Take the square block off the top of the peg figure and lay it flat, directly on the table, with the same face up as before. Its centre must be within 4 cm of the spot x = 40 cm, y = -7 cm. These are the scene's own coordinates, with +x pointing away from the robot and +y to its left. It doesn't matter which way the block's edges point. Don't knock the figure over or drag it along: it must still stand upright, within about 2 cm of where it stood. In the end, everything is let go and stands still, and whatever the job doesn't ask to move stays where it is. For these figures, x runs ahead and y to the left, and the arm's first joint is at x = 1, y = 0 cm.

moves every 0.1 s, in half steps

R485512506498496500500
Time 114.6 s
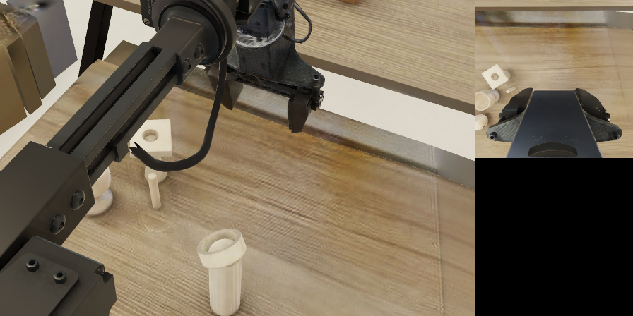C549 R506597345511597520410502544051

R472520509498492500500
R459528513496488501500
R453530516496486501500
R453530516496484501500
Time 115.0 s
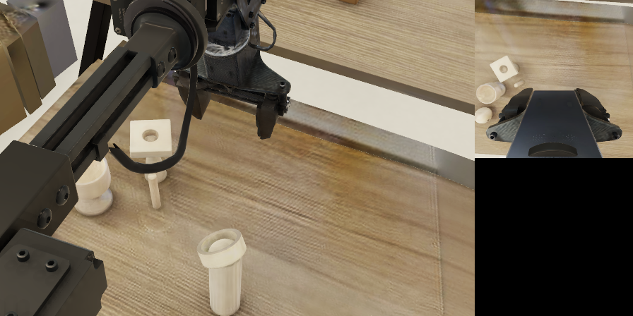C549 R499602346508598517407501537051

R457532515496482501500
R461532514496482501500
R465530512493482503500
R467528513493480503500
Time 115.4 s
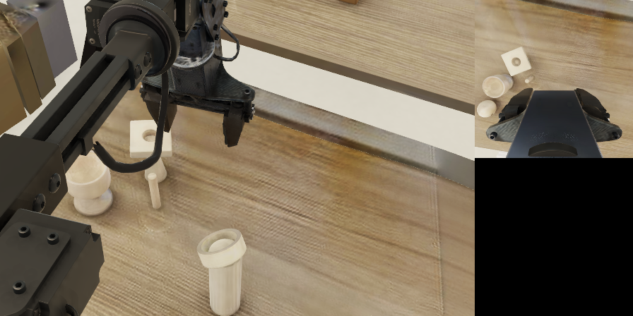C549 R491607348505599514403501526051

R474530512493480503500
R478528509493482503500
R480526509493482503500
R483522507495482503500
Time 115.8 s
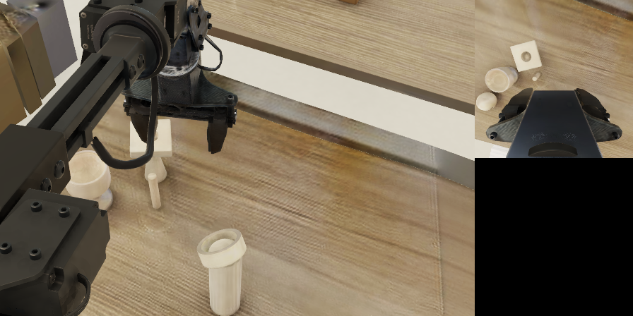C549 R487612349500600510401499513051

R487524506493484503500
R493514505496490499500
R493512503496488501500
R495512503496484501500
